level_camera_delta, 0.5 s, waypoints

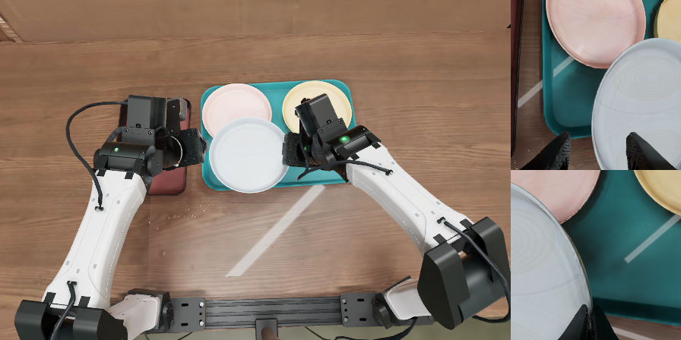R 78 775 311, -36 88 31, 93 36 4, 3. L -122 719 301, 36 82 44, 91 -42 2, 36. Camera 907, 0 94 33, 100 0 0

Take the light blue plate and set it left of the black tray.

R501501498498500500497 L514540498491500503499
